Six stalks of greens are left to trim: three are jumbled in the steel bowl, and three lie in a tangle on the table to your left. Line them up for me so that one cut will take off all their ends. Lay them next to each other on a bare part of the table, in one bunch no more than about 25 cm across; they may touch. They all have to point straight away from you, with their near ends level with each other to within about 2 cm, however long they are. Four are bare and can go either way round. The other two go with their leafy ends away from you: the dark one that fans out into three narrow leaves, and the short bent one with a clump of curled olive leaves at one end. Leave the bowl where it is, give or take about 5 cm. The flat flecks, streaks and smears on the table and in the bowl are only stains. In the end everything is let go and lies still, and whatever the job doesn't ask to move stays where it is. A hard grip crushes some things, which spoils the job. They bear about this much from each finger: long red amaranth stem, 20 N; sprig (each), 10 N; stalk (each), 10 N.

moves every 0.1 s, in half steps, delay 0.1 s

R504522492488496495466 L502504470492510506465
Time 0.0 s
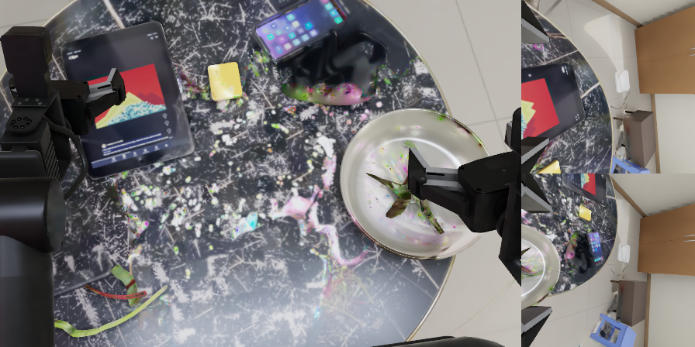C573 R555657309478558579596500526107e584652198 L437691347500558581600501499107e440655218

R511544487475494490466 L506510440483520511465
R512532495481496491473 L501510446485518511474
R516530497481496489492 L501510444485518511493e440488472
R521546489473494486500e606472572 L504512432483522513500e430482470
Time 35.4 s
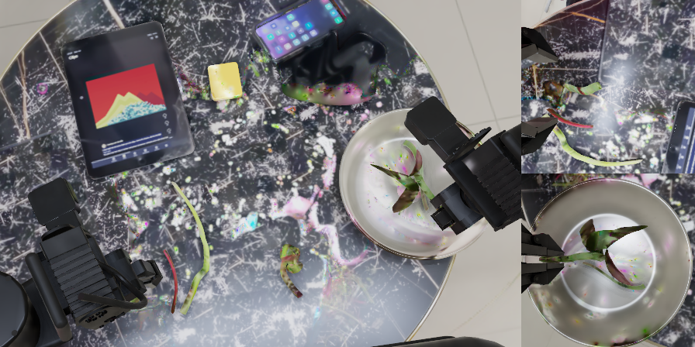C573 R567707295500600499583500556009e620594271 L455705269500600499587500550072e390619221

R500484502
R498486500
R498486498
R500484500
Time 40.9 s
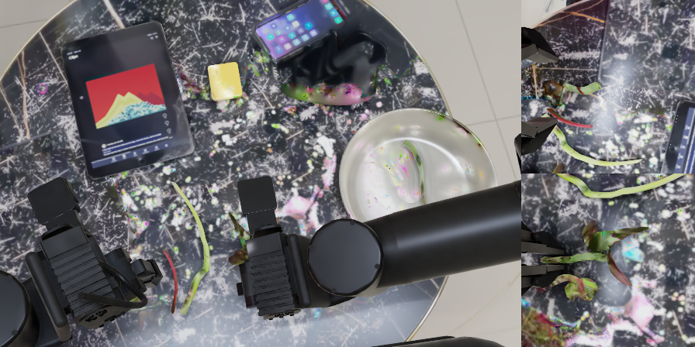C573 R505722271499600500598501519014e582628276 L455705269500600499587500550072e389618222

hold
hold
hold
R500482500 L493526514500502500460
R500464500 L486552529500504500460
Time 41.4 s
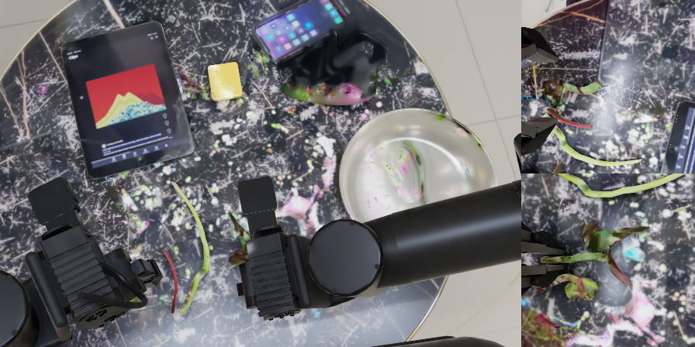C573 R505721271500600500598500519014e583627276 L454707270500600499587500550060e390619223

R500468502 L488544525500504502468
R506456506500502500540 L497538510500502502487
R515436509500502500540 L504544502
R511432513500502502540 L504546496
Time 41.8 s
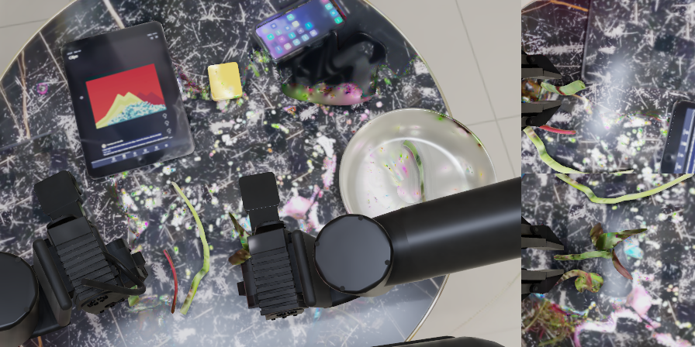C573 R506713271500600500598500518036e586625277 L452715273499600500587501549029e392621225

R531452522500502502527 L504534494
R550466531502502500516 L504522494
R556472531502502500506 L504516496
R556480531 L504510496
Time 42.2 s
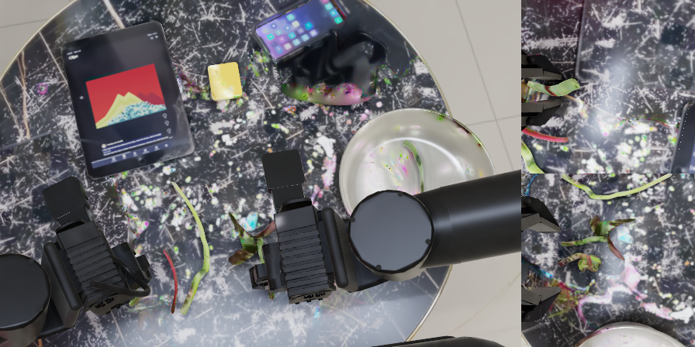C573 R513705275500600500599500517071e594618278 L453720273499600500587501549029e394624225

R562488534 L502504496
R564492536500504500500 L502502496
R564494534 L502502496500500498484
R566494534 L502502496500500498484
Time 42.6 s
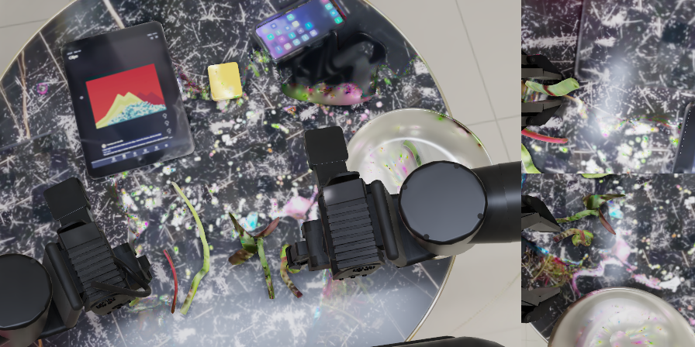C573 R525703281499600499599501516072e605612276 L453721273500600500587500549026e394624225

R566496534 L500502496500500500489
R566498534502504498500
R568498534
R568500534
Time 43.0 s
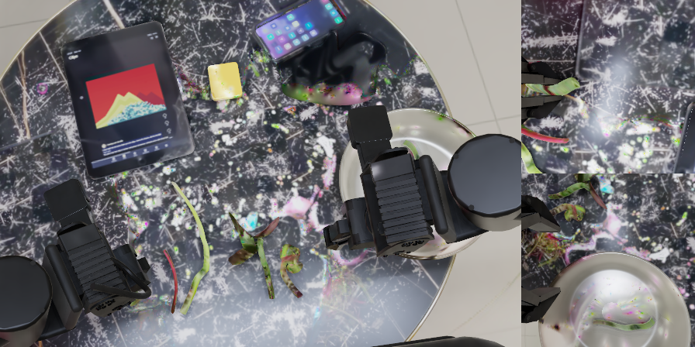C573 R538702288499600500599501515072e613607272 L453721273500600500587500548015e394624225

R568500536
R570500536
R568498534500504498500
R568498534e526492475 L500492500
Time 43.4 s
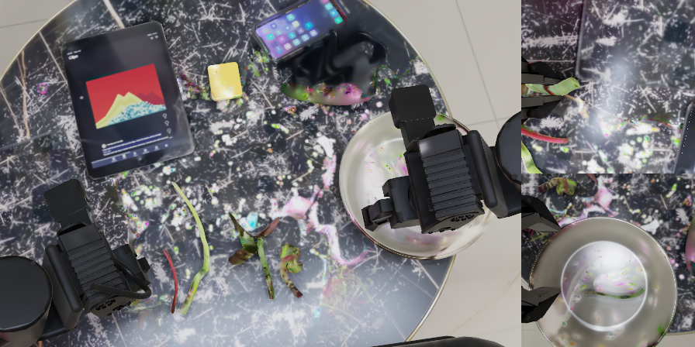C573 R553702295499600500599501514072e619602268 L453721273500600500587500549015e394624225

R562500532e523494477 L500486500
R554502527 L500484502
R541500520 L498486506
R521496513 L498476506
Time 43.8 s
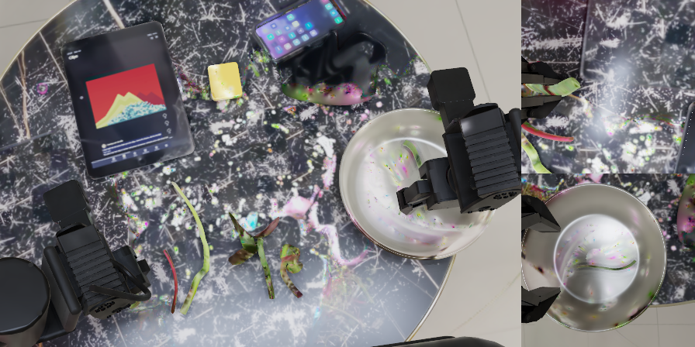C573 R562702300500600499599501513072e623601265 L453719272500600499588500548015e393623225

R508496506 L498470508
R502498502 L498470508
L498476508
L498480508
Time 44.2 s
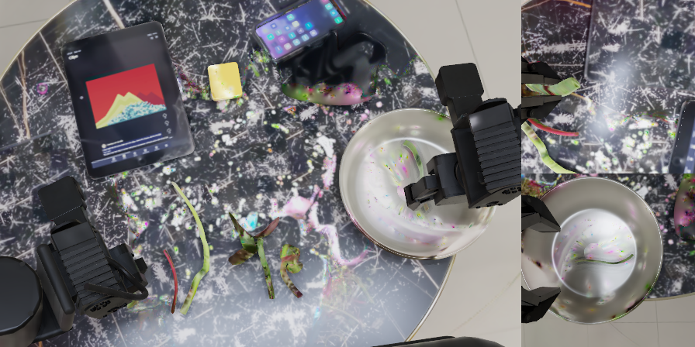C573 R564702301500600499599500513072e623600265 L453715272500600499588500548015e392622224

L498482508
L498482508
L498484508
L498484508
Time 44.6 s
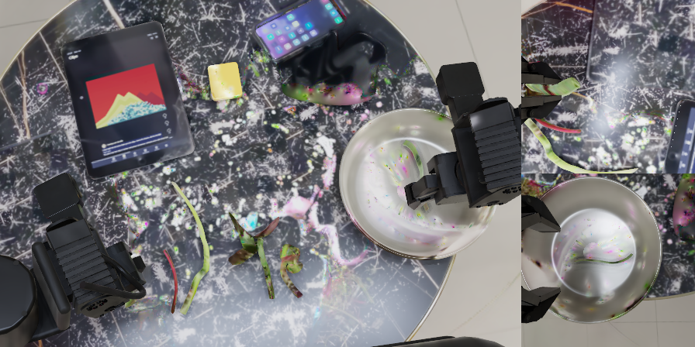C573 R564702301500600500599500513072e623600265 L453712272500600499588500548015e391620224

L498488506
L498492506
L498496506
L500496506
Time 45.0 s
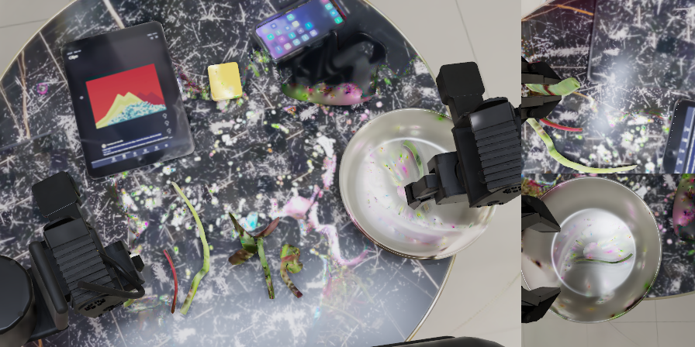C573 R564702301500600500599500513072e623600265 L453710272500600499588500548015e391620224

L500496506
L500496506
L500498506
hold
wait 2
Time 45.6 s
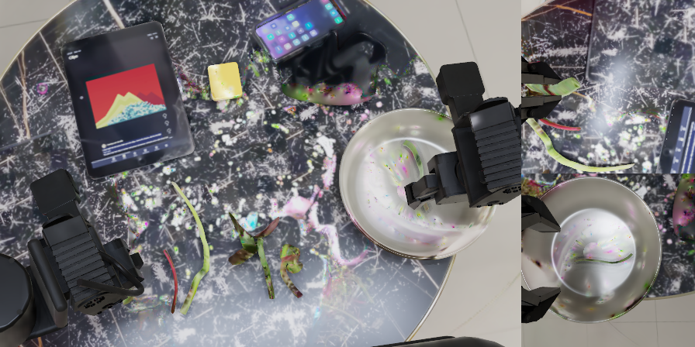C573 R564702301500600500599500513072e623600265 L453710273500600500587500549015e392621225

hold
L530500500500510500500
L560500500500520500500
L576500499500524498500
L574502500500524500500
L576504501500524500500
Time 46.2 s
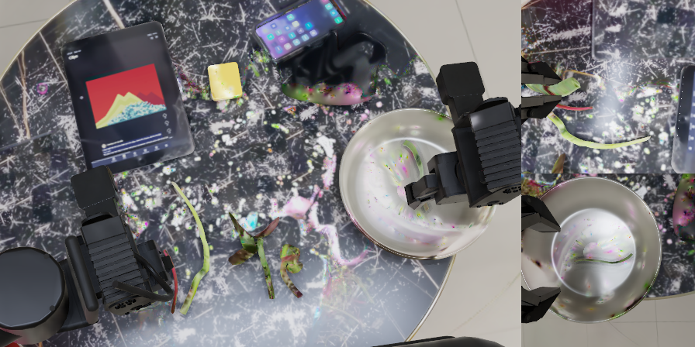C573 R564702301500600500599500513072e623600265 L464710273499600500593501537015e396624229

L576504501500524498500
L574508500500524498500
L568512502500524500500
L560512500500520500500
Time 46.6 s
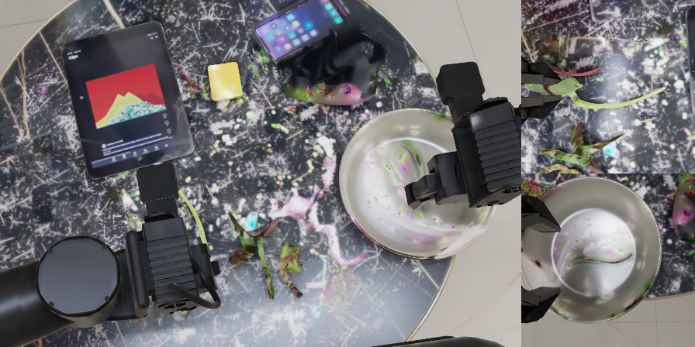C573 R564702301500600500599500513072e623600265 L478711273500600500598500521015e404630236

L542508501500514500500
L524518499500508500500e518498527
L514526501e515494523
L506526500
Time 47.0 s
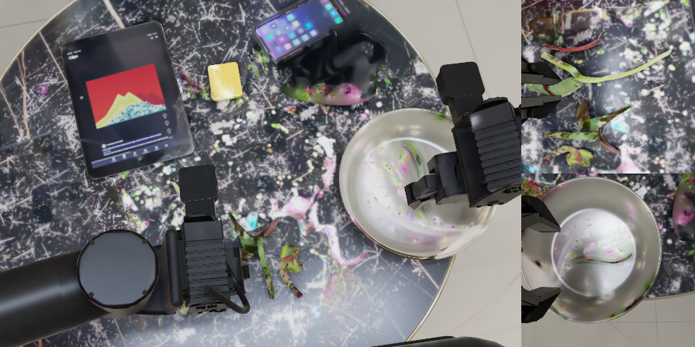C573 R564702301500600500599500513072e623600265 L486714273500600499599500513015e411632242

L506520500500504500500
L506518498
L506516498
L504516498
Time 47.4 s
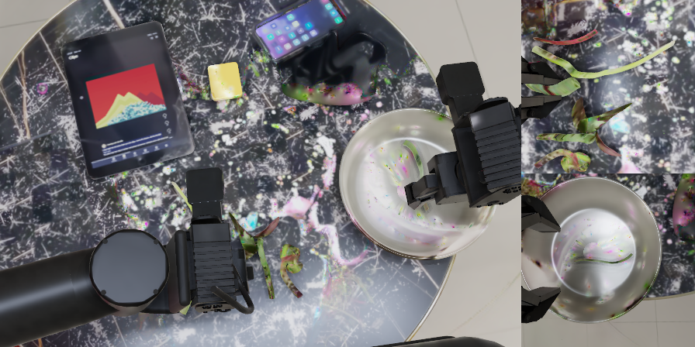C573 R564702301500600500599500513072e623600265 L487718273500600500599500511015e413632243

L502516496
L500516494
L500512494500500500507e504496508
L500506494500500500507e502494508
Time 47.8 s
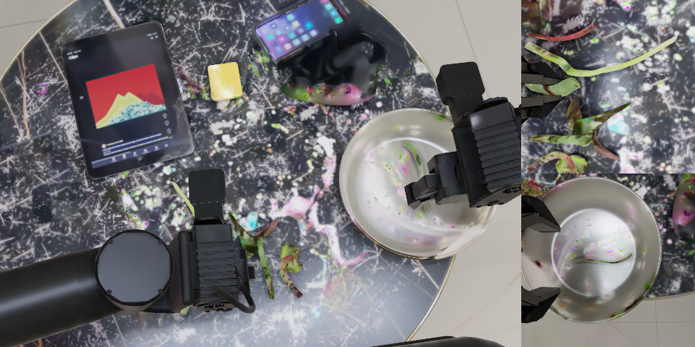C573 R564702301500600500599500513072e623600265 L488721273500600500599500511016e414633244

L500500500500502500505
hold
hold
hold
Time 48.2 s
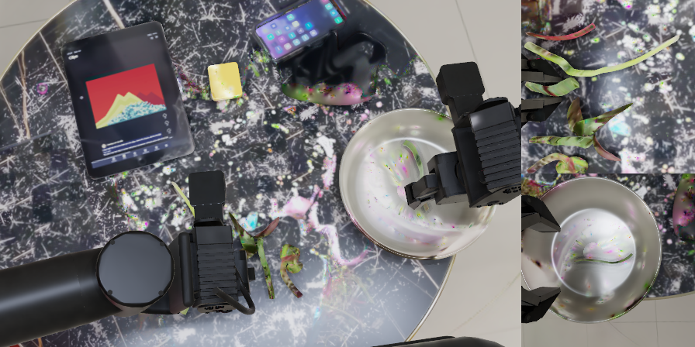C573 R564702301500600500599500513072e623600265 L488721273500600500599500511021e414632245

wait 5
R497526516500500500460 L500482500
R494552530500498500460 L500462500
R499542520500498500465 L500468504
R502534506498500498484 L486460503502504500500
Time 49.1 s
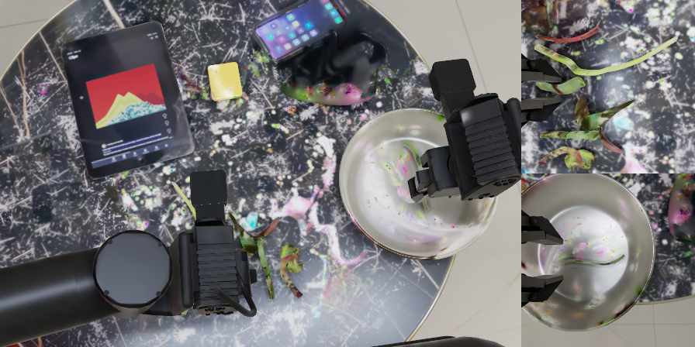C573 R563707305499600500599501514037e620603268 L488717272500600499600500510021e412631245

R502540504498500498494 L474444498500508502500
R500540502 L472440504502510500500
R502536498 L454458503502510500539e456454499
R502536498 L432474498502510502539e448450491
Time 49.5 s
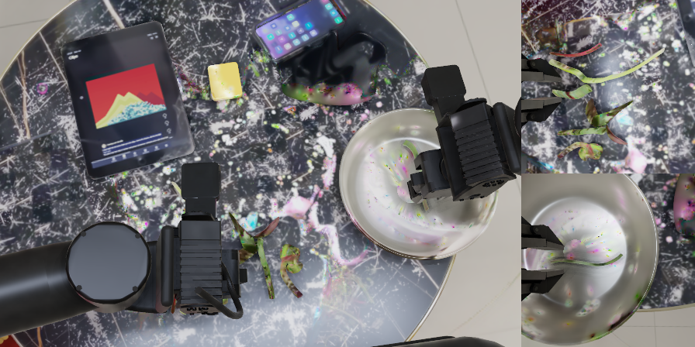C573 R563714306499600500599501514026e617606270 L484707271501600499600499504027e407626245

R502536498 L424480497502510502527
R502526498 L426484496502510500508
R502518498 L422488497502510502500
R502514500 L422488495500510502500
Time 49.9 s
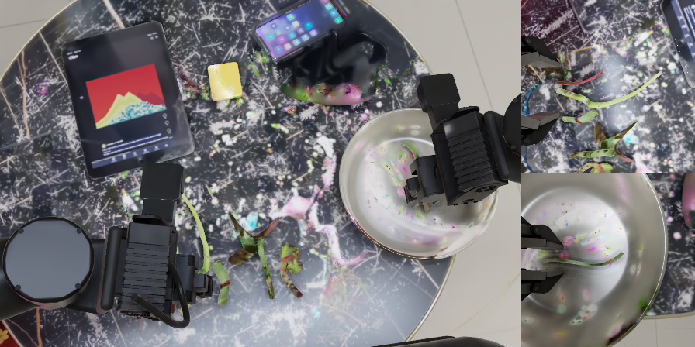C573 R563720306499600500599501514026e614608270 L469703270500600500600500494060e396616240

R502510500 L424488495500510502500
R500504500e500510494 L422488495502510502500
Re502508494 L424488495502508502500
R502502500500502500484 L424488493500508502500
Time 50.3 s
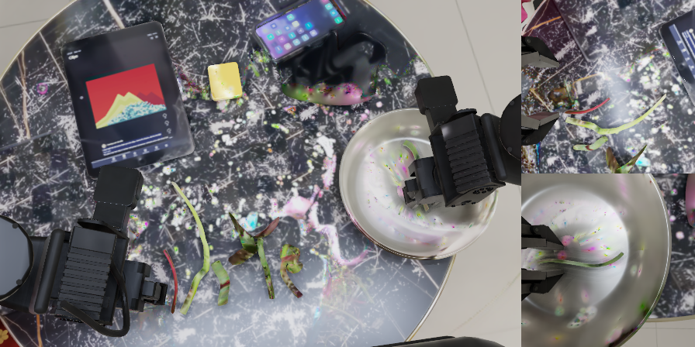C573 R563721305499600500599501515026e614609270 L454701268500600500599500486060e389608234

R504502502500500500484 L424488493500510500500
R504502502502500500489 L422490495502510502500
L450492501
L482496503
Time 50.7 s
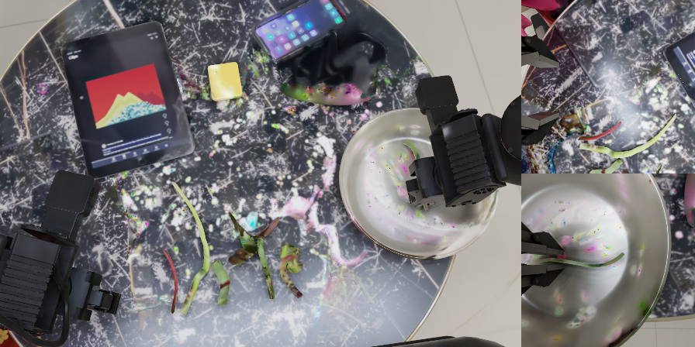C573 R563721306499600500599501514013e614610270 L443700267500600500598500479060e385603228

hold
hold
R500492498
R500484500
R498464502
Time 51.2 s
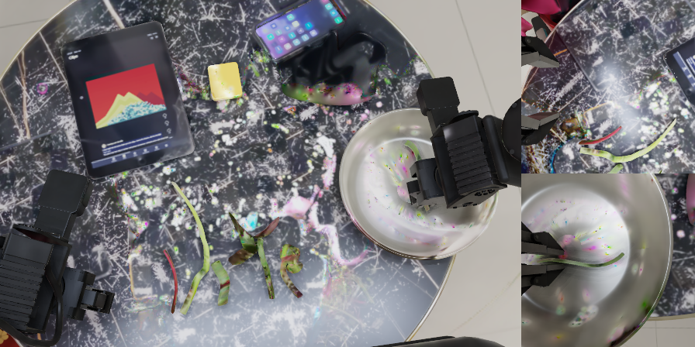C573 R564720305500600500599500514013e615609269 L441700267500600500598500479060e384602228

R498450506
R498452508
R498472508
R498476506
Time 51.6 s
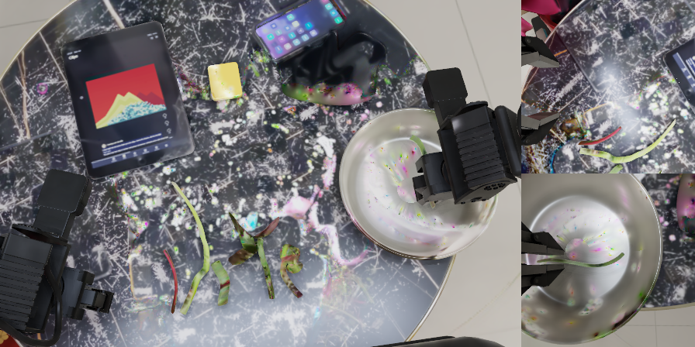C573 R564713305500600500599500514013e618606268 L441699267499600500598501479060e384602227

R498474504
R498474506
R498478506
R500480506
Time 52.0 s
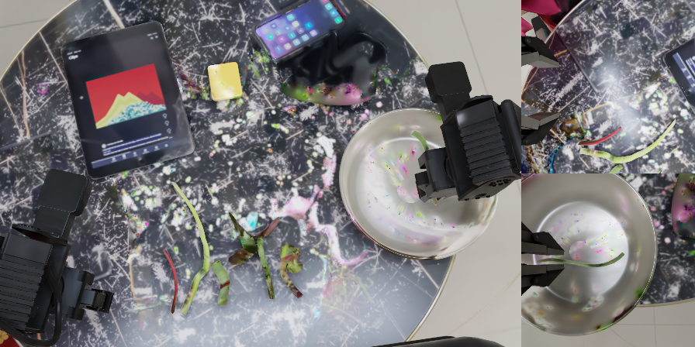C573 R564709305500600500599500514013e619604268 L441699267499600500598501479060e384602227

R498482506
R498482504
R498482504
R500486506
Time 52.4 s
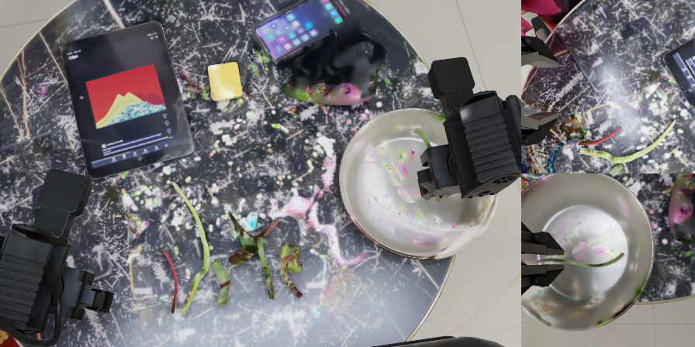C573 R564706305500600500599500514013e620603267 L441699267499600500598501479060e384602227

R498490506
R498494504
R498496504
R500496504
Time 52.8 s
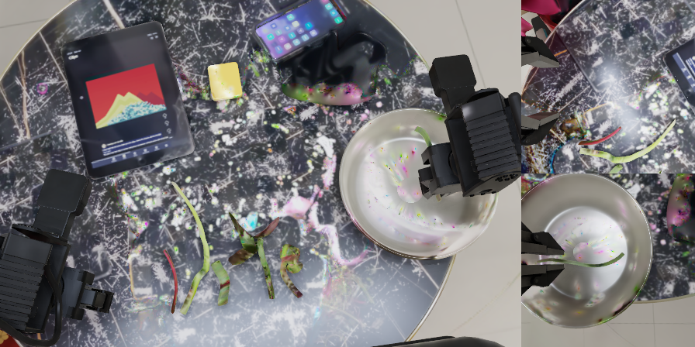C573 R564705305500600500599500514013e620603267 L441699267499600500598501479060e384602227

R500496504
R498498502
R498498502
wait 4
R475500482498502500500
R452500463500504500500
R439502452
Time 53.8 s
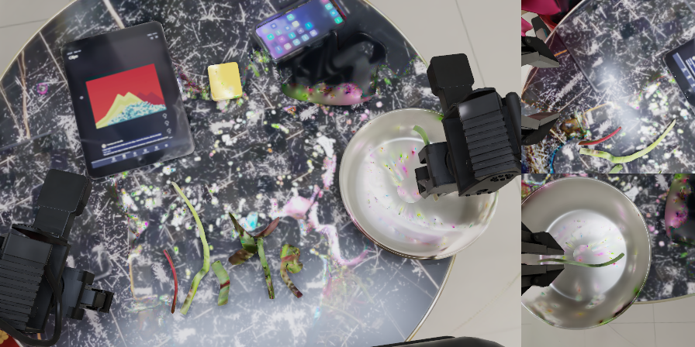C573 R561704304500600501599500513013e620603267 L441699267499600500598501479060e384602227

R441504450498502500500
R441504450
R441502450498502502500
R441502450498504502500
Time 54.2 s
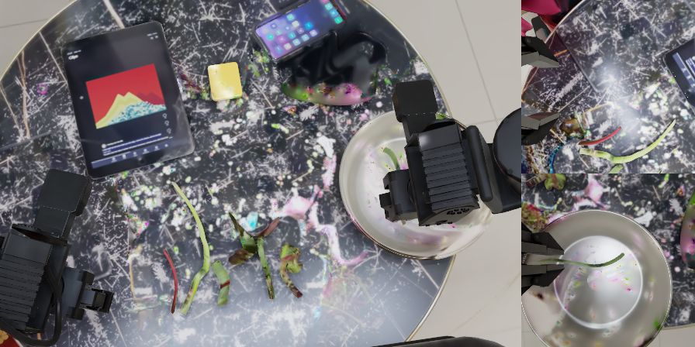C573 R549704295500600501599500511013e618607268 L441699267499600500598501479060e384602227

R441502450e480538499
R439502450498502500500e478540499
R439506450
R439508450500504502500
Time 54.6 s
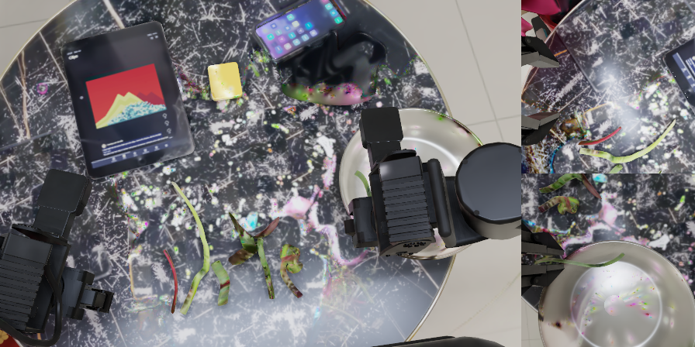C573 R536704286500600500600500508013e613614268 L441699267499600500598501479060e384602227

R443510450
R449528451498502500500
R456542459
R466544464498502498500
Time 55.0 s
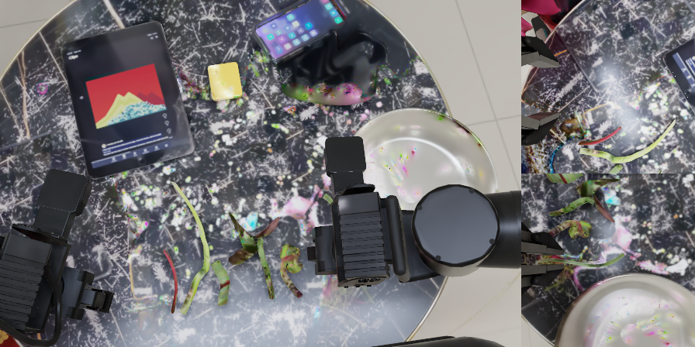C573 R526707279499600501600501505013e607620269 L441699267499600500598501479060e384602227

R479532475
R491532483
R496534494
R498532494
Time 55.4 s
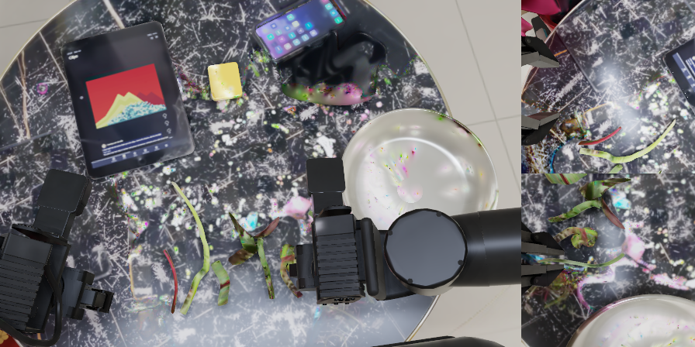C573 R522714275499600501600501505013e602625269 L441699267499600500598501479060e384602227

R498526494
R500520494
R500518494
R502514496
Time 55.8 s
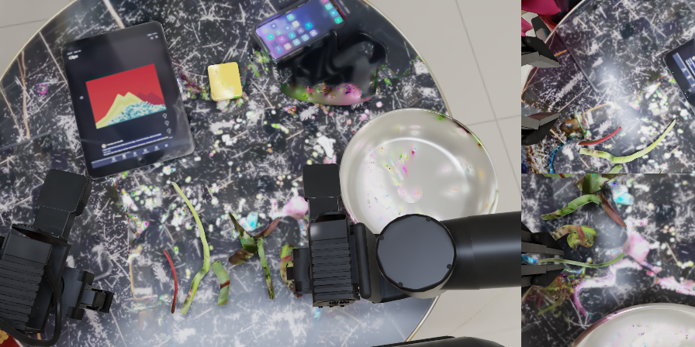C573 R521719275500600501600500505013e600627268 L441699267499600500598501479060e384602227

R502514496
R502514496
R502516496
R502514496
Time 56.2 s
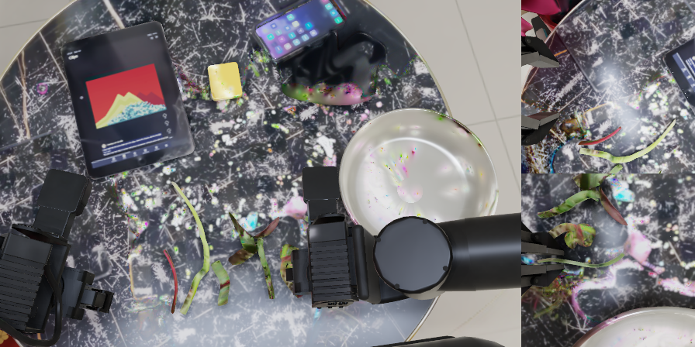C573 R521720275500600501600500504013e599628268 L441699267499600500598501479060e384602227

R502508496498500500506
R502504494498500500506
R502504498
R502504498
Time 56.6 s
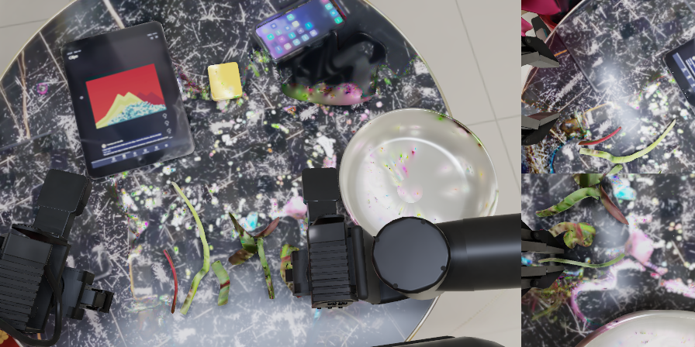C573 R521721274499600500600501504017e599628268 L441699267499600500598501479060e384602227

R502504498
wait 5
R500480500
R500458500
R512426507502490502540
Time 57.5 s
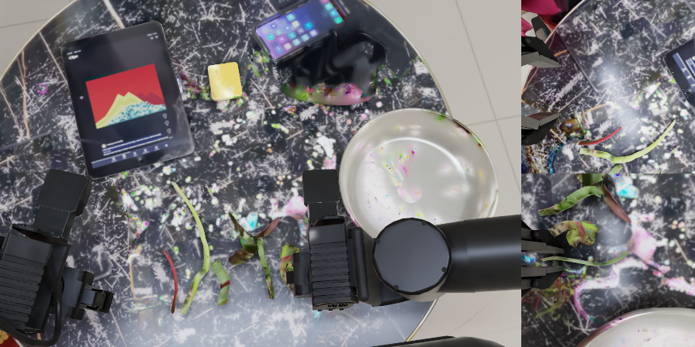C573 R521720273500600499600500505018e600627268 L441699267499600500598501479060e384602227

R523406511502478502540
R545404517502472500530
R561412520502472500511
R577418523504474500500
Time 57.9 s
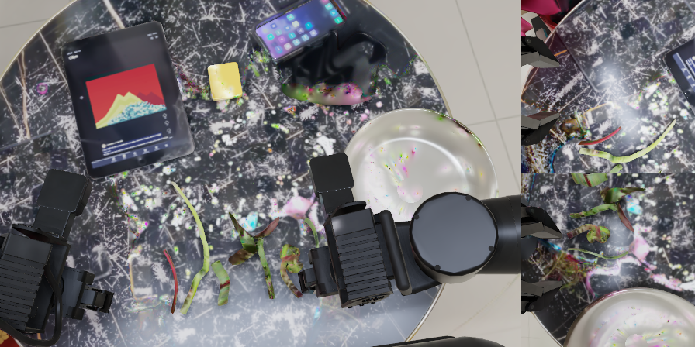C573 R528703273500600498598500521058e608618269 L441699267499600500598501479060e384602227

R579420523504472502500
R545452517502484502500
R513482513
R500494502
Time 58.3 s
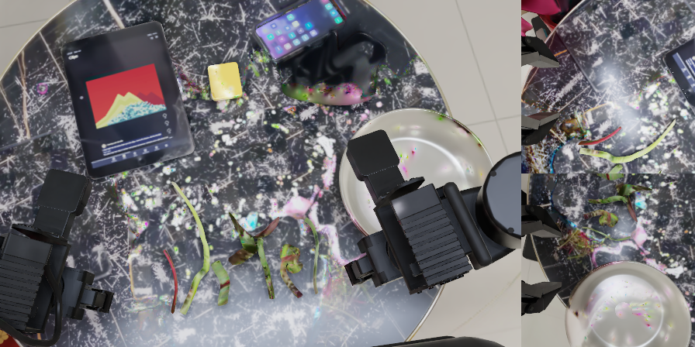C573 R540692276500600499594500535059e619606267 L441699267499600500598501479060e384602227

R500496502
R498496502
hold
hold
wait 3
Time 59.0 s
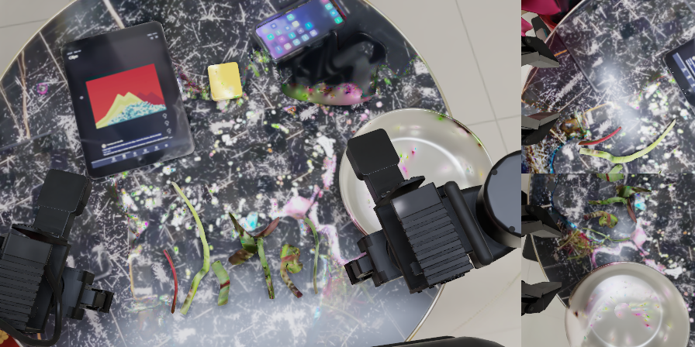C573 R540691276499600500594501535059e619606267 L441699267499600500598501479060e384602227

hold
hold
hold
hold
